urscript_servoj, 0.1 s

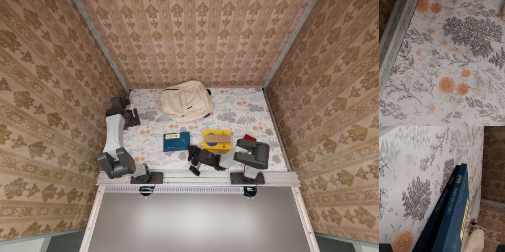R joints 72 99 22 51 8 -87, 184 39 50, 41 80 -43, 18 39 90, 36. L joints 17 79 72 -57 -1 -2, 274 390 167, 41 14 -90, 32 -95 0, 73. Camera -171 4 956, 50 4 -87, 1 -100 -4
servoj([1.2514, 1.7199, 0.3804, 0.8836, 0.1398, -1.5230]) # right
rq_move(133) # right
servoj([0.2954, 1.3816, 1.2575, -1.0015, -0.0114, -0.0302]) # left
rq_move(4) # left

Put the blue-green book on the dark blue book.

servoj([1.2643, 1.5723, 0.3096, 0.7365, 0.1553, -1.4862]) # right
rq_move(134) # right
